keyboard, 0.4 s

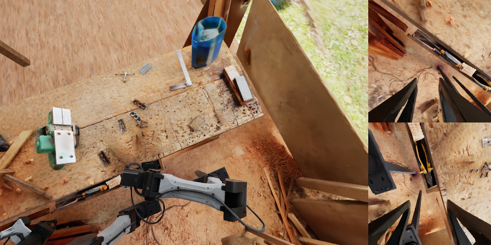R -157 720 -46, -25 96 7, -11 -10 99, 69. L -567 718 -262, -20 97 14, 56 0 83, 41. Camera 871, 0 96 27, 100 0 0

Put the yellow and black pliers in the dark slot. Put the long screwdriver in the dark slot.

esc
